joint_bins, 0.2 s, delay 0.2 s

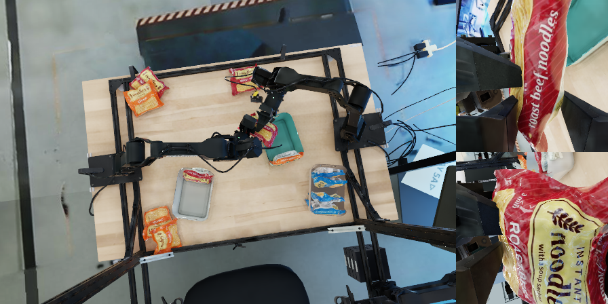R joints -33 107 72 -52 -74 11, 42 -84 188, -80 53 -27, 15 -26 -95, 77. L joints -4 114 99 -41 -33 41, 48 -47 197, 50 -52 -69, -60 37 -71, 35. Camera -209 74 1448, 15 -2 -99, -15 -99 0

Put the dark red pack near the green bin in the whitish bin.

128 129 123 139 119 132 255 128 128 128 128 128 128 0
